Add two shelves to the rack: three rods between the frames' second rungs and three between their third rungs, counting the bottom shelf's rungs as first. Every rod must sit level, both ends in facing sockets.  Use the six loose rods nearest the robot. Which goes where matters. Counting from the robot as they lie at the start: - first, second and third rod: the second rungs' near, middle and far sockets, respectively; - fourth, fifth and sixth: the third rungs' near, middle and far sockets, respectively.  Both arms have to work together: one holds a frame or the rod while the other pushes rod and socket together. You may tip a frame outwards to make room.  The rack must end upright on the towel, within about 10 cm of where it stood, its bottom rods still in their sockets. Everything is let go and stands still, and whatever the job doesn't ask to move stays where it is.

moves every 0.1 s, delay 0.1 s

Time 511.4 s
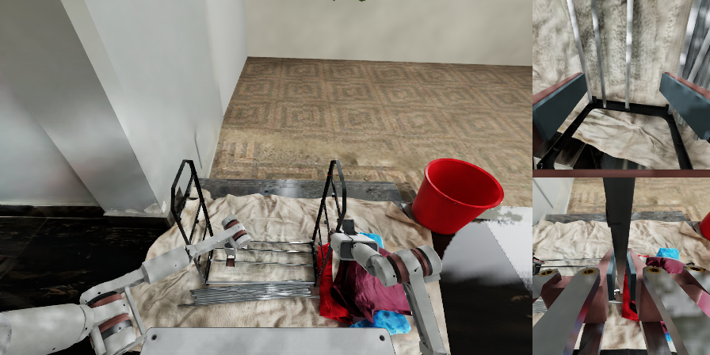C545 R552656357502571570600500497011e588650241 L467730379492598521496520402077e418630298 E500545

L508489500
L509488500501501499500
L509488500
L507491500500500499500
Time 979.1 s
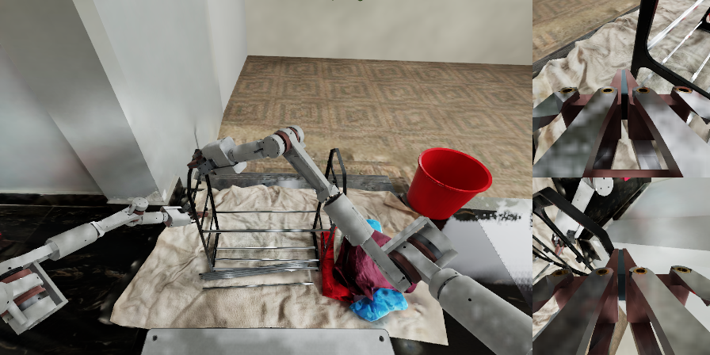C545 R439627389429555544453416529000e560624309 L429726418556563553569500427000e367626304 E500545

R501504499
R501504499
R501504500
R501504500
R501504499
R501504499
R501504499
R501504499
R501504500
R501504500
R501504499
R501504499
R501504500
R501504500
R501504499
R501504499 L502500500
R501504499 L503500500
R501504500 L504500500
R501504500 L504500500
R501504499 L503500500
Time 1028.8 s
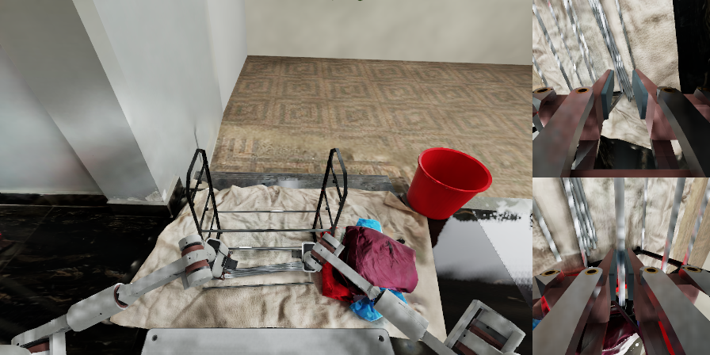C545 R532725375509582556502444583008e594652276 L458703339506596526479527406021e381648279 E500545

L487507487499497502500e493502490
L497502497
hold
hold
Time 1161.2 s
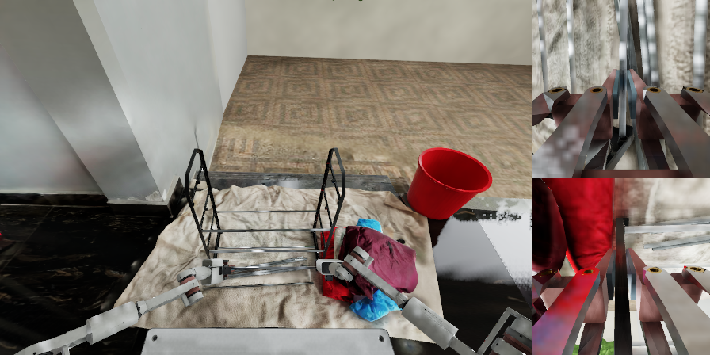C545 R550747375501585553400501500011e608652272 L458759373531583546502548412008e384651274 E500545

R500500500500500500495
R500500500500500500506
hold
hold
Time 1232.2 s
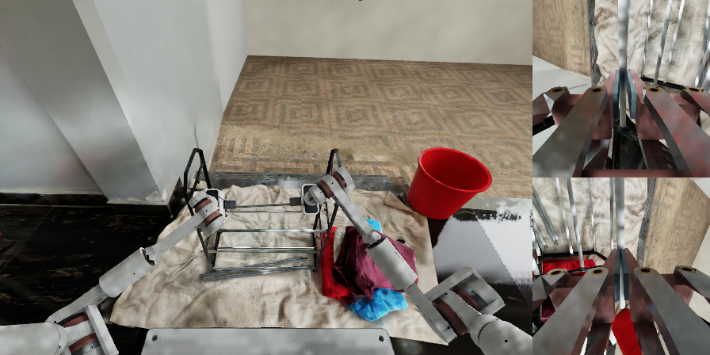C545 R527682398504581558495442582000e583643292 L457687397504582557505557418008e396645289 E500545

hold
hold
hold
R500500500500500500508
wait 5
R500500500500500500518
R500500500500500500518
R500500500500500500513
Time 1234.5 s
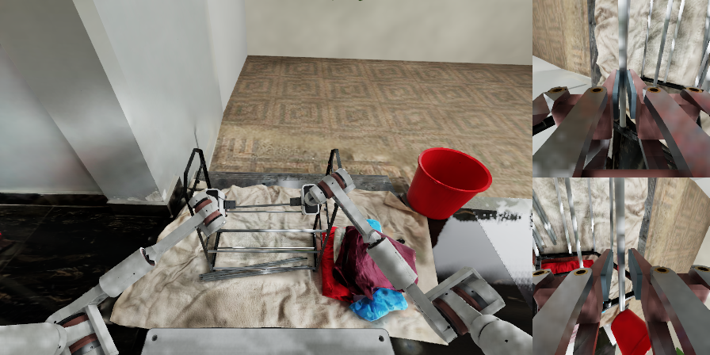C545 R528684399504582558495442582017e584643292 L457687397504582557505557418008e396645289 E500545

R502503502
R501502501
hold
hold
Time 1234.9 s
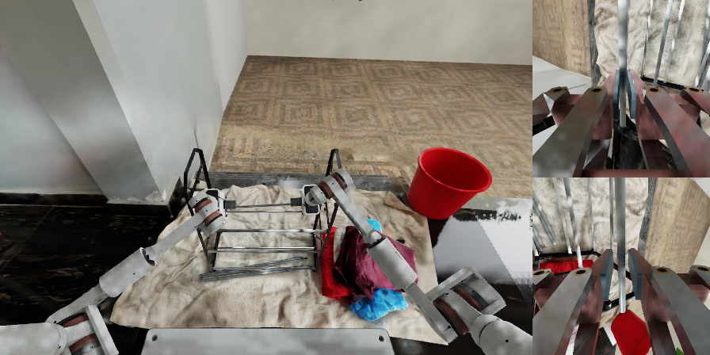C545 R528685399504582558495442582017e584643292 L457687397504582557505557418008e396645289 E500545

hold
R500499500500500500495
R500500500500500500495
R500500501500500500495
R500500500500500500495
R500500500500500500495
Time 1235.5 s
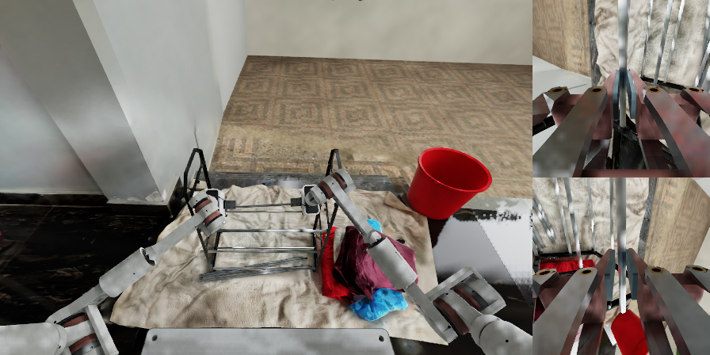C545 R528685399504582558495443582010e584643292 L457687397504582557505557418008e396645289 E500545

R500500500500500500495
R500499500500500500495
R500500500500500500495
R500500500500500500495 L500500500500500500514
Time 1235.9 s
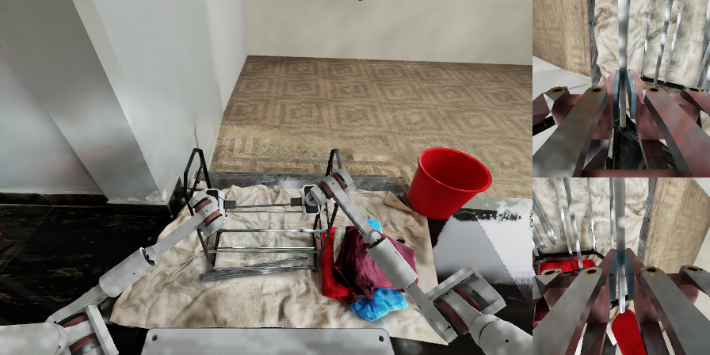C545 R528685399504582558495443582008e584643292 L457687397504582557505557418008e396645289 E500545

R500500500500500500508 L500500500500500500511
L499500500500500500509
hold
hold
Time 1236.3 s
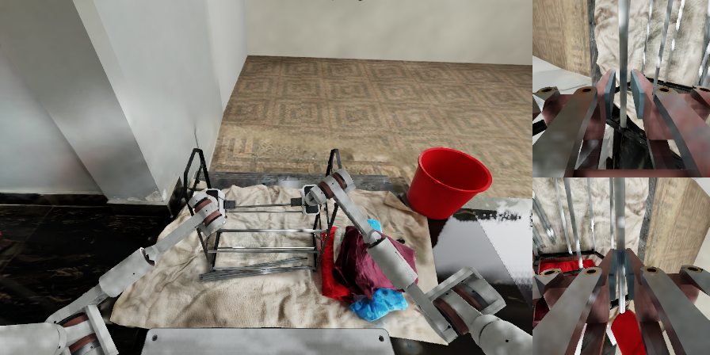C545 R528685399504582558495443582008e584643292 L457687397504582557505557418018e396645289 E500545

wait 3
L500495496
L500490493
L500489492
L499489492
L500490493
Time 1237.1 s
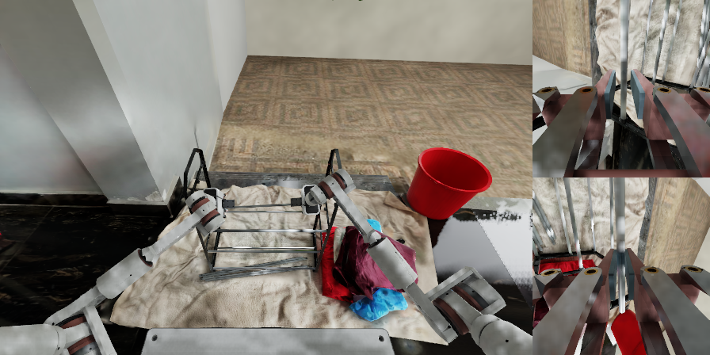C545 R528685399504582558495443582008e584643292 L457682394505582557506557418018e395645289 E500545

L501489495501501500493
L502488495501501500493
L502487495500501500495
L502487495500502500500
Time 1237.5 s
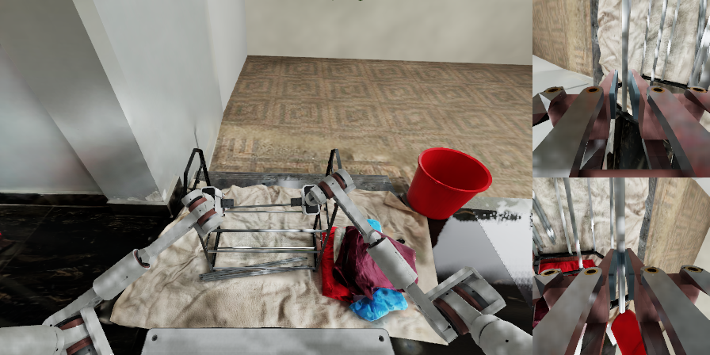C545 R528685399504582558495443582008e584643292 L457678391505582558505557418011e395645289 E500545

L502487495
L502488495501501499500
L503487496501502499500
L503487497501503500500
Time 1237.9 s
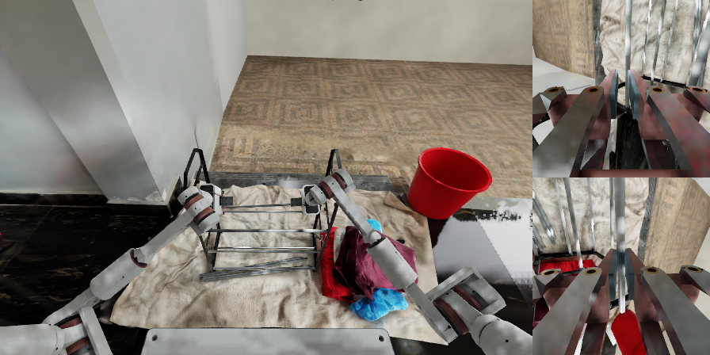C545 R528685399504582558495443582008e584643292 L458672389507581558504558419011e395645289 E500545

L504487498
L504487498501502500500
L505486498501503500500
L505486497501503500500
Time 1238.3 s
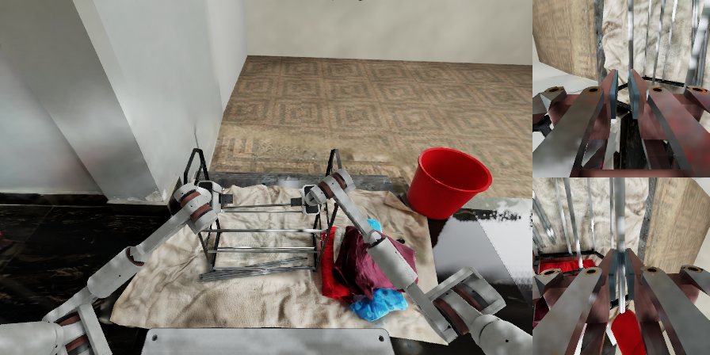C545 R528685399504582558495443582008e584643292 L459667388509580559500559419011e394644290 E500545

L504486498501503499500
L503490499
L503490499501502500500
L504488498
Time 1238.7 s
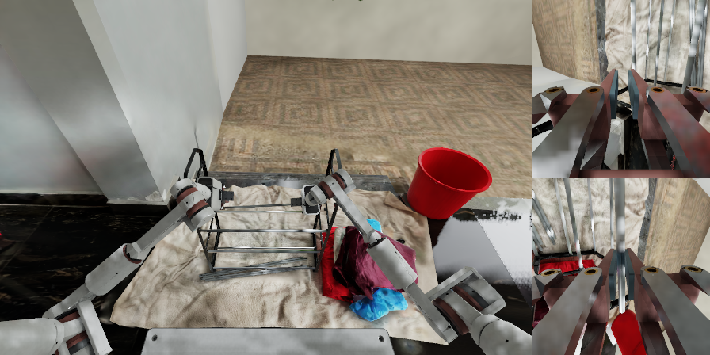C545 R528685399504582558495443582008e584643292 L461662387512580559498560420011e394643292 E500545

L504486498501503500500
L505486498501503499500
L505486498501503499500
L504486498501503500500
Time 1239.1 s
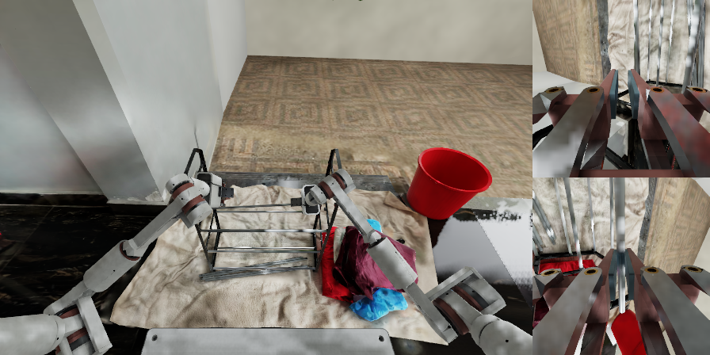C545 R528685399504582558495443582008e584643292 L463656386515579560495561421011e394642294 E500545

L504486498501502500500
L504489499501502500500
L505490499501503500489
L507489498501503500489
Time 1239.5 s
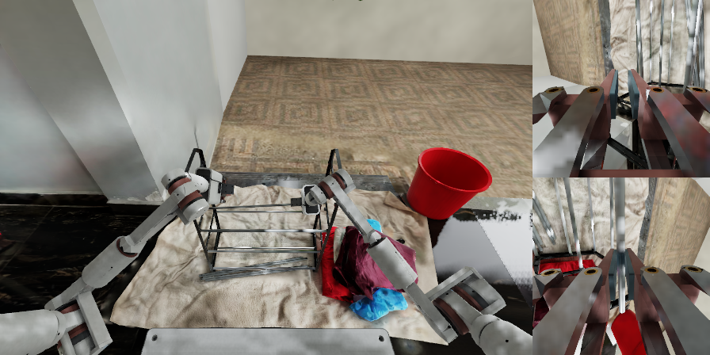C545 R528685399504582558495443582008e584643292 L464651386517578560492562422004e395641296 E500545

L508488499502503499500
L508488499502504499500
L508488498501504500500
L508487498501503500500
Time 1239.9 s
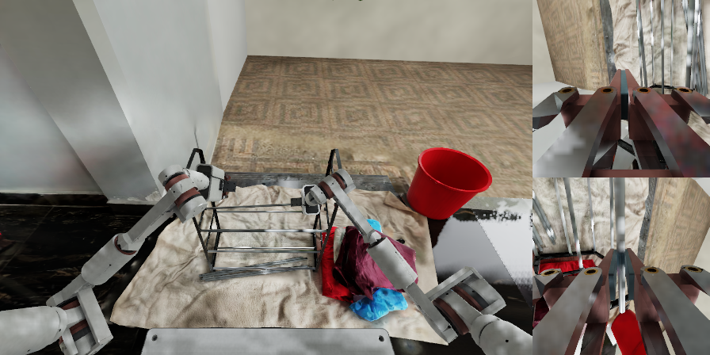C545 R528685399504582558495443582008e584643292 L468647385520577561489564424000e395640297 E500545

L508487499501503500500
L505492500501503500500
L507492500501503499500
L509492499501504499500e507500501
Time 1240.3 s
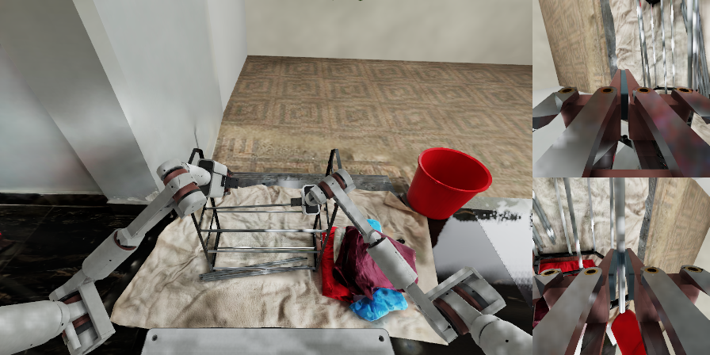C545 R528685399504582558495443582008e584643292 L470643384523576561486564425000e397638299 E500545

L511490499502504500500e508500501
L511490499502504500500
L511491499501504499500
L511491500501504499500
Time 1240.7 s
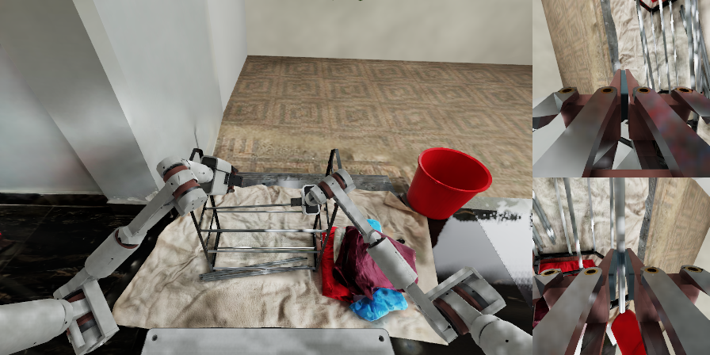C545 R528685399504582558495443582008e584643292 L475639384527575561481566427000e398637300 E500545

L511490500502504500500
L508492500501503500500
L509492500501503500500
L510491500501504499500
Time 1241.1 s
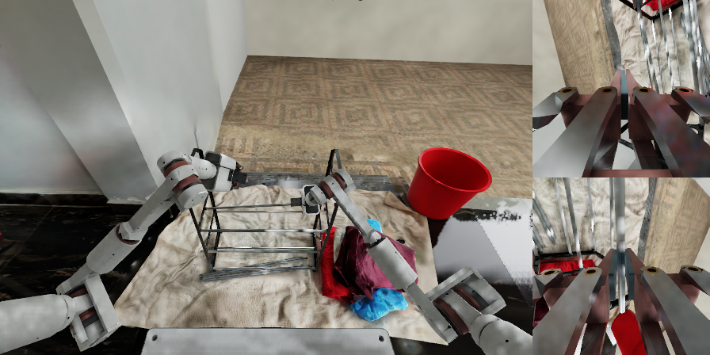C545 R528685399504582558495443582008e584643292 L479635384531573561478568430000e400636302 E500545

L511490499502504499500
L511490499502504500500e507499502
L511490500501505500500
L511490500501504499500
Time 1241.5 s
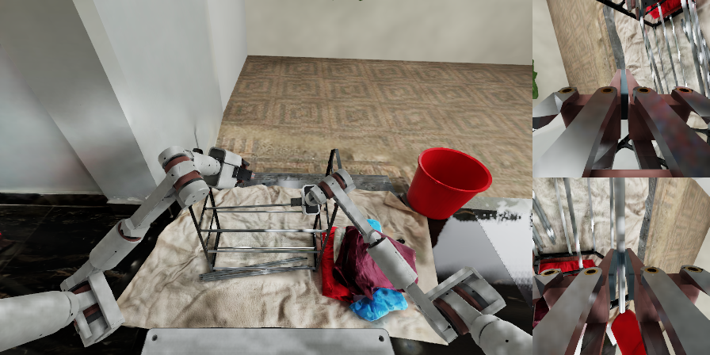C545 R528685399504582558495443582008e584643292 L485631383536572560474569433000e401635304 E500545

L510490500502504499500
L509493500501503500500
L509493500501503500500
L510491499502504499500
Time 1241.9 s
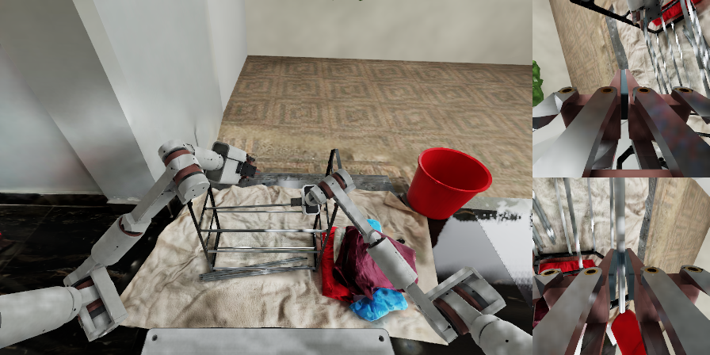C545 R528685399504582558495443582008e584643292 L488627383539570559471571435000e403633306 E500545

L511490499502504499500
L511491500501504500500
L511490500501504500500
L511490499502504500500
